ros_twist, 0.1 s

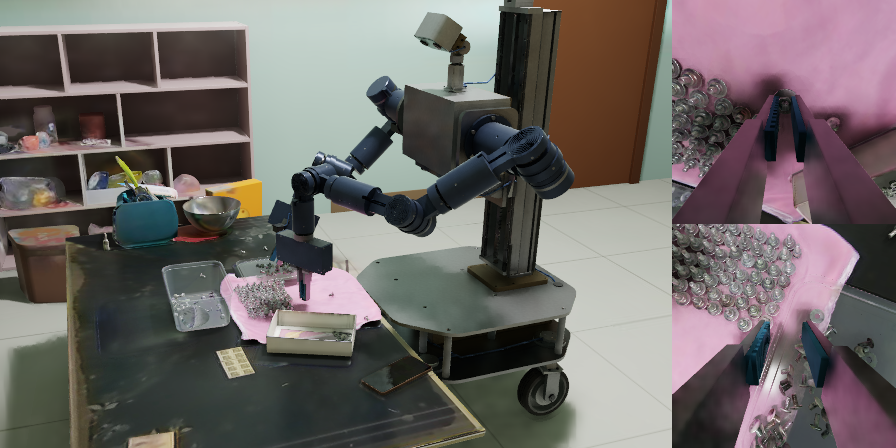R 474 -135 62, 48 18 -86, 34 -94 0, 26. L 455 71 39, 0 0 -100, -49 87 0, 10. Camera 958 1674 848, -33 -88 -34, -94 35 0

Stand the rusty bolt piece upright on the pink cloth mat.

right_twist: {linear: {x: 0.031, y: -0.019, z: -0.019}, angular: {x: -0.14, y: 0.33, z: 0.00}}
right_gripper: {position: 0.026}
left_twist: {linear: {x: 0.008, y: 0.008, z: -0.040}, angular: {x: 0.07, y: -0.02, z: 0.09}}
left_gripper: {position: 0.000}
